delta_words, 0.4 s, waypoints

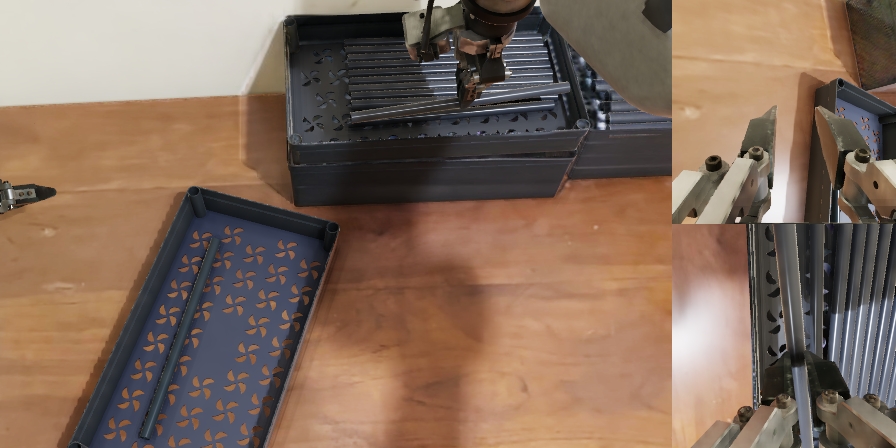R 144 702 571, -3 99 12, -18 -12 98, 11. L -332 751 474, 54 66 53, 81 -57 -12, 26. Camera 880, 0 86 50, 100 0 0

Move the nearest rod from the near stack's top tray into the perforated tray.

R left 7 near 6 ccw 1 close 11 L right 1 up 1 away 1 tipaway 0 open 1
